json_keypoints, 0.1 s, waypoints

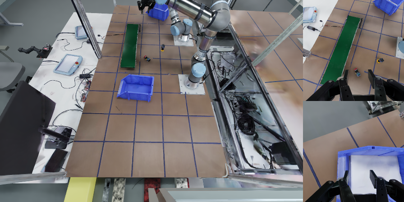R 422 -1016 165, -38 -20 -90, -85 45 26, 53. L 488 27 504, 14 -42 -90, -95 -31 0, 50. Camera 446 1133 1019, -3 -48 -88, -100 -1 4
{"right": {"points": [468.3, -992.4, 272.9, 453.5, -1033.2, 155.2, 391.0, -999.8, 174.3]}, "left": {"points": [471.8, 77.5, 611.4, 454.8, 16.2, 503.8, 521.7, 38.3, 503.7]}}

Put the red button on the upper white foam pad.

{"right": {"points": [466.1, -991.6, 302.0, 452.9, -1033.1, 184.3, 390.0, -999.6, 202.5]}, "left": {"points": [471.3, 77.3, 612.1, 454.6, 15.9, 504.4, 521.8, 38.6, 504.3]}}
